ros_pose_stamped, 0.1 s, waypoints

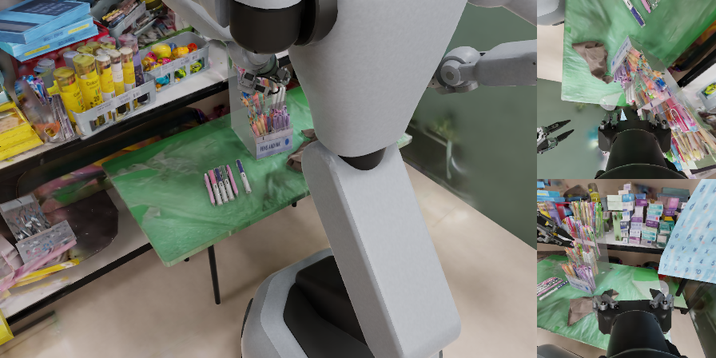R 313 -328 208, 81 22 -55, 28 -96 4, 90. L 419 -76 255, 48 -53 -70, 82 55 14, 51. Camera -542 531 968, 61 -37 -70, -52 -86 0
right_pose: {position: {x: 0.3133, y: -0.3284, z: 0.2076}, orientation: {x: -0.870, y: -0.134, z: -0.471, w: 0.052}}
right_gripper: {position: 0.0898}
left_pose: {position: {x: 0.4195, y: -0.0765, z: 0.2551}, orientation: {x: 0.456, y: 0.801, z: -0.122, w: 0.367}}
left_gripper: {position: 0.0505}

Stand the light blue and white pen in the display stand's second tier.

left_pose: {position: {x: 0.3954, y: -0.0742, z: 0.2720}, orientation: {x: 0.451, y: 0.806, z: -0.121, w: 0.364}}
left_gripper: {position: 0.0730}
